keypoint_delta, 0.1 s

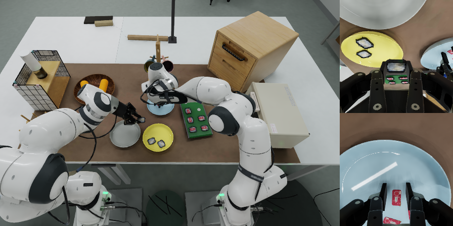R -66 1020 708, 0 100 -2, -85 1 52, 32. L -165 919 538, 63 77 2, -4 1 100, 37. Camera 1037, 1 85 53, 100 -2 0

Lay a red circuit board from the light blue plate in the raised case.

R502502499498500504506500499 L497501509504498464501498537
